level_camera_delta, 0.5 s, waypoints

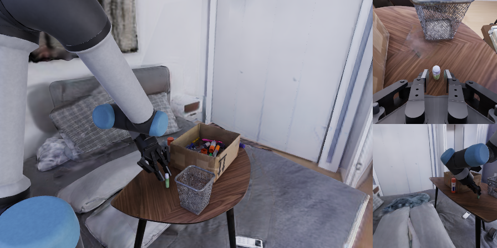R -74 495 660, 49 77 -41, -64 0 -77, 26. Camera 544, 0 42 91, 100 -1 0

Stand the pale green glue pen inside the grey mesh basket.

R503489497521500525501
